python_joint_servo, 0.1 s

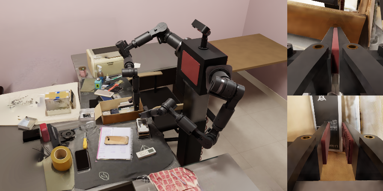R joints -27 72 37 -85 63 100 85, 372 -110 33, 0 -5 -100, -15 -99 5, 17. L joints 65 99 -64 -100 -34 64 23, 361 -40 62, 13 -77 -62, -99 -16 -1, 0. Camera 869 1408 1282, -29 -77 -56, -94 35 0
right.servo_j([-0.473, 1.253, 0.647, -1.487, 1.101, 1.737, 1.483])
right.gripper.move(0.017)
left.servo_j([1.137, 1.723, -1.119, -1.746, -0.597, 1.122, 0.408])
left.gripper.move(0.000)

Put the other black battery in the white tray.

right.servo_j([-0.520, 1.189, 0.720, -1.481, 1.186, 1.693, 1.444])
right.gripper.move(0.016)
